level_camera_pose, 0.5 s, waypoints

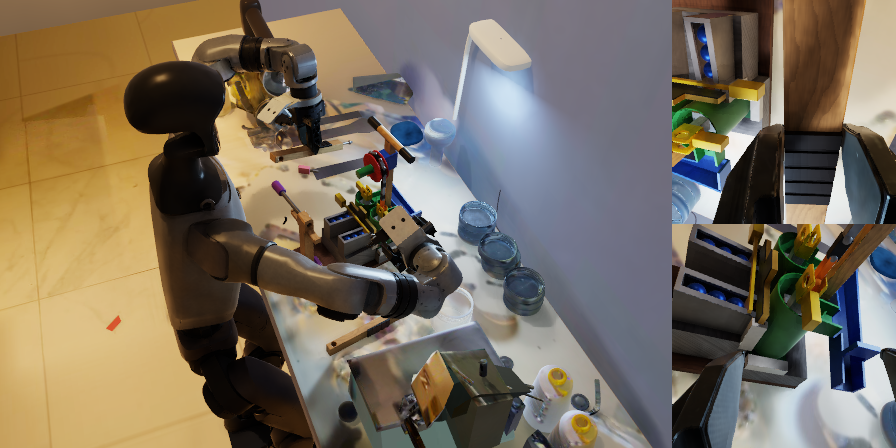R 112 869 757, -27 44 85, 77 -43 47, 59. L -47 845 951, 9 97 -22, -55 24 80, 22. Camera 1028, 0 75 67, 100 0 0
R528717439473544585577457547059 L488711488509597478445524580022

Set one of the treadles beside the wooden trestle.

R528717439473544585577457547060 L497712454511595470441530575000
